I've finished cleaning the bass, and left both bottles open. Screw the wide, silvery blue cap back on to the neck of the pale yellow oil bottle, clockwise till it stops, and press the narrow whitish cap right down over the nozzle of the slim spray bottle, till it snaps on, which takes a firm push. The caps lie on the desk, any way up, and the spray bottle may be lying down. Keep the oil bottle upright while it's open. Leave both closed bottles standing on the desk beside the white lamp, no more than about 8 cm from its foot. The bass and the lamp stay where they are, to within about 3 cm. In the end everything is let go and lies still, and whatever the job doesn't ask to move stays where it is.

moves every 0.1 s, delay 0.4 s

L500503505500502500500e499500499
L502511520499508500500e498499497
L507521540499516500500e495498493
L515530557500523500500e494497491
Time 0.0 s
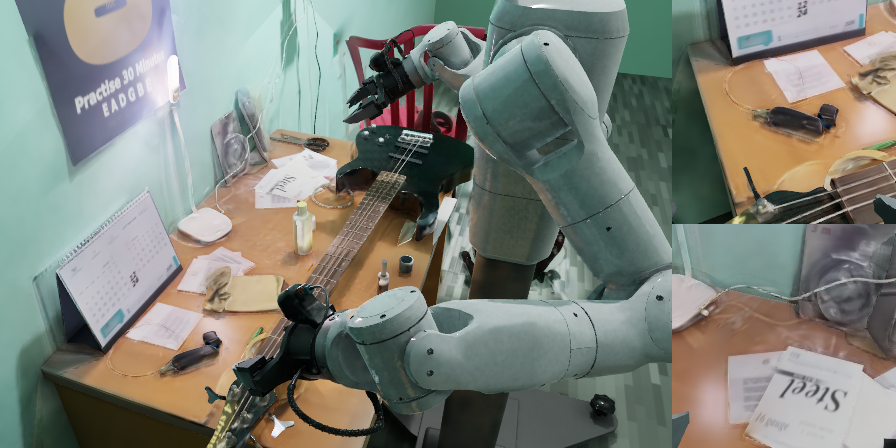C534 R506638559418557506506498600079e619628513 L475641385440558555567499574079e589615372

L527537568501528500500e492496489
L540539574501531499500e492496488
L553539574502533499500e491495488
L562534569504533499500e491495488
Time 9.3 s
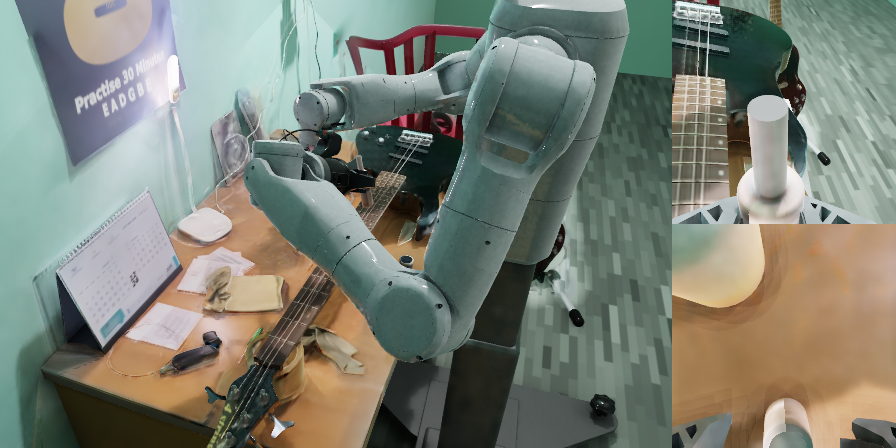C534 R486687523489598484418500557047e568616552 L514640489556545569582478447015e527627385

R500500499500500500483
R501500499500500500483
R501500499500500500483
R495491500
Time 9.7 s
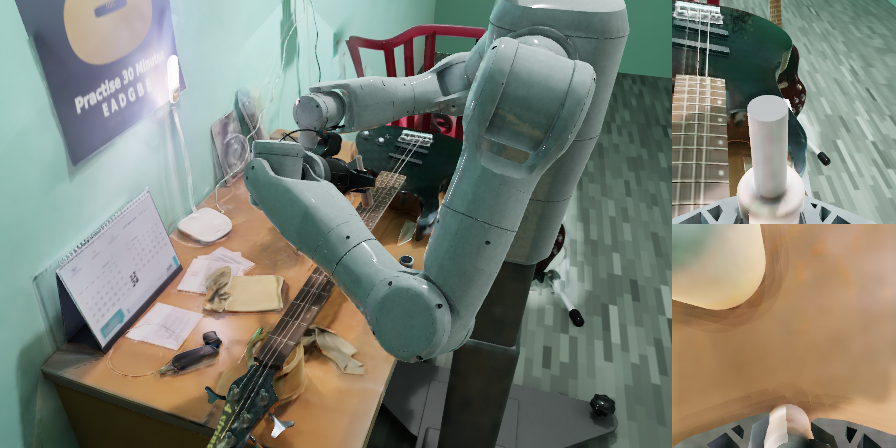C534 R486688523489598484418500557019e568617551 L514640489556545569582478447015e527627385

R489482500
R480470500499497505490
R476463500497493509490
R475460501497492511490
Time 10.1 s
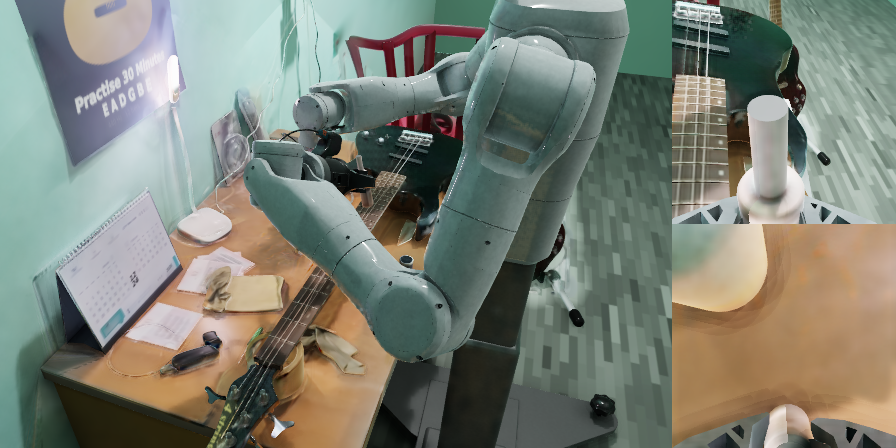C534 R486688523490598484418500557018e567616551 L514640489556545569582478447015e527627385

R475460502497492511490e495484513
R476460500497492511490e494483513
R475460504498492511490
R485476501499495507490
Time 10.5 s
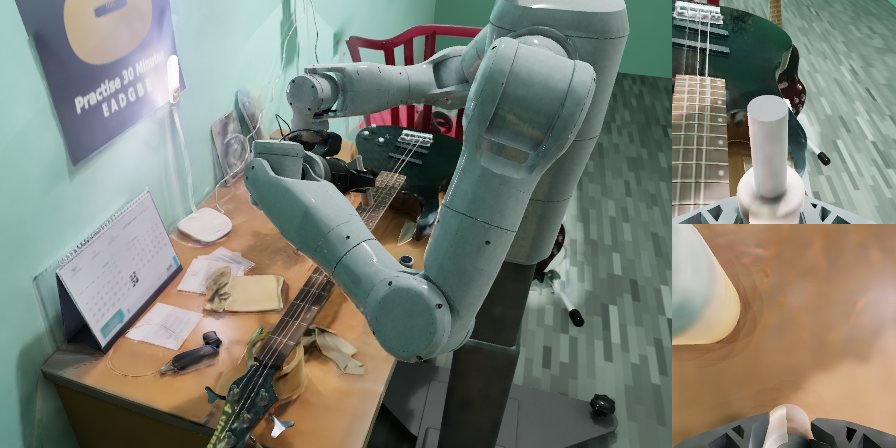C534 R480678522485597481415497552018e565614553 L514640489556545569582478447015e527627385

R494491502
hold
hold
hold
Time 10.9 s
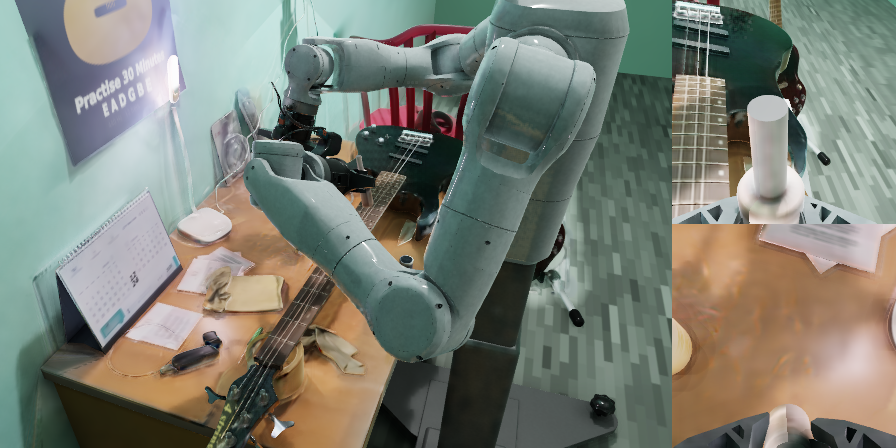C534 R469662522473593474410485542018e563608557 L514640489556545569582478447015e527627385

L493508503500500504490e495498501
L474526509498501512490e480491503
L450546513496503522490e462482506
L430556509494504528490e452473507
L420554499493504529490e453467506
L424541490493503526490e462469504
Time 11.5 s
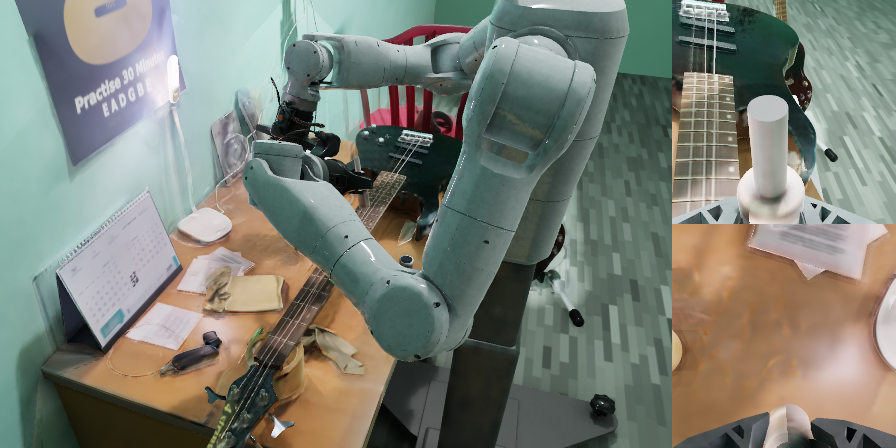C534 R469661522471592474410484541018e562608557 L511643490554548569583482447015e524626386

L447524488495502517490e476478502
L478509494498501506490e490490501
L497503498
hold
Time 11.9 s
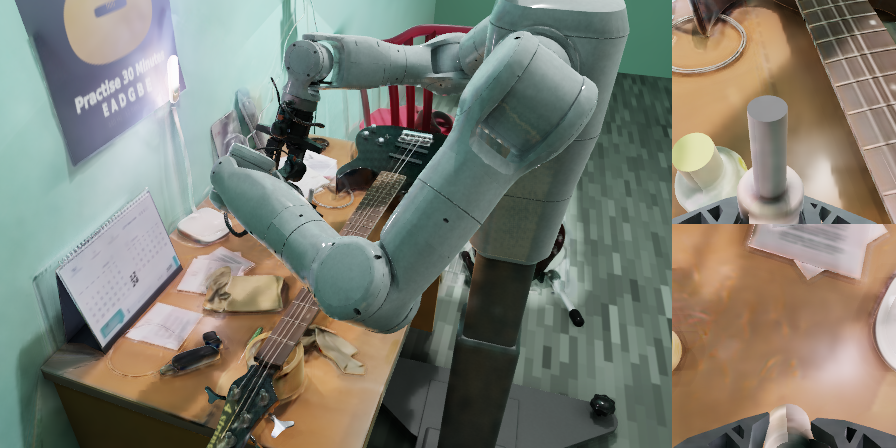C534 R469660522471592474410484541018e562608557 L482663493533570563582512444015e508616388

hold
hold
R499493491501494502490e498496502
R501477468504479508490e494488507
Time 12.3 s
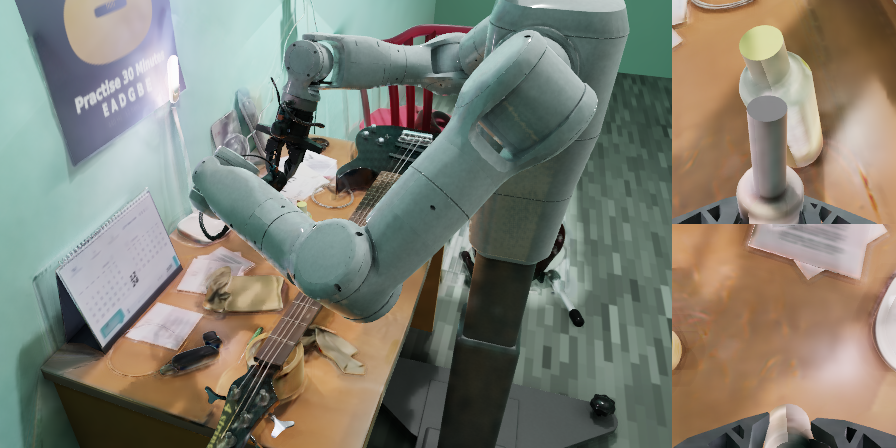C534 R469660522471592474410484541018e562608557 L473667490527575561580518442015e503611388

R509462442507462514490e491479511
R523461431508455515490e490474513
R533470439507458512490e492475512
R528483461505472507490e495482508
R513494485502489502490e497492503
R503499497
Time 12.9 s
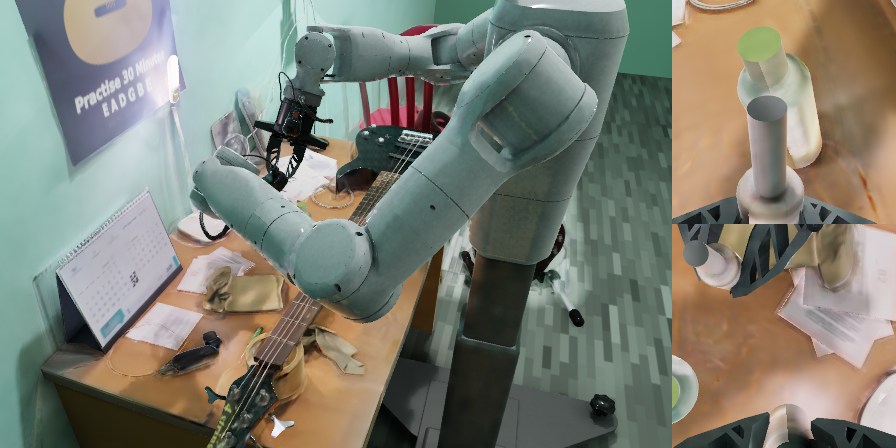C534 R470652510469590470405472512018e561604560 L473667491527575561580518442015e503611388

hold
hold
hold
hold
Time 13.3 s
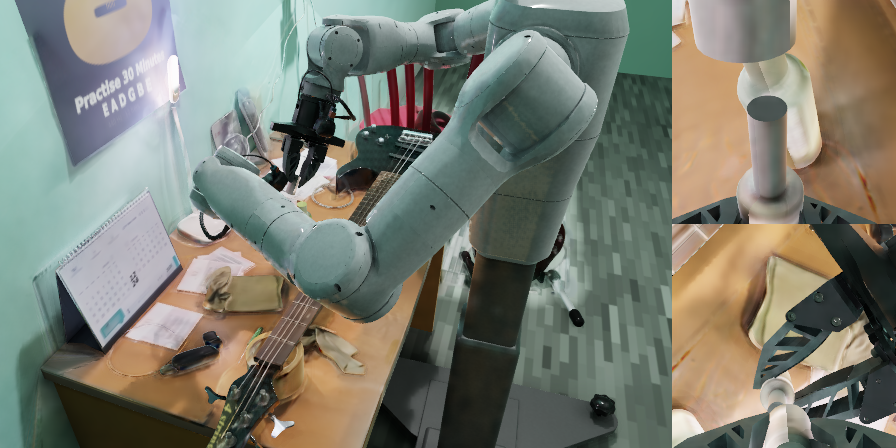C534 R479644492473589464412462472018e558596563 L473667491527575561580518442015e503611388

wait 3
R500504499
R500508499
R500511498
R500511498
R500508499
R499507499
R498508498e498498500
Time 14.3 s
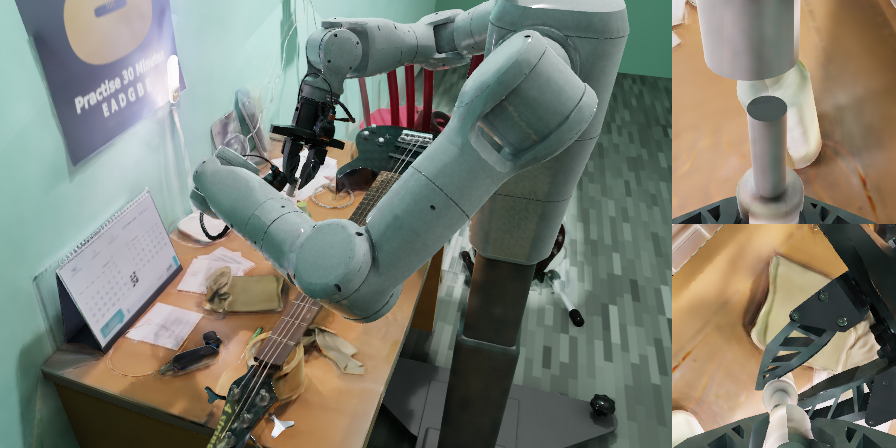C534 R479646492473589464412462471018e558597563 L473667491527575561580518442015e503611388

R498510498e498498500
R497509499
R497509499
R497509498
